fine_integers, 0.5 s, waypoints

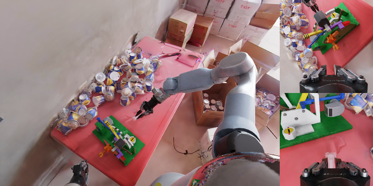R 439 -324 11, 37 66 -66, 87 -49 0, 18. L 411 53 238, 46 -45 -77, -54 54 -64, 21. Camera 149 61 906, 34 -50 -80, -82 -57 0
43860,-32360,1084,-21884,-12720,-9968,1781,41072,5313,23823,-10488,25176,-9167,2073

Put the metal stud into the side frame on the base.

43854,-32358,987,-21925,-12757,-10002,3282,41072,5304,23824,-10454,25171,-9184,2135
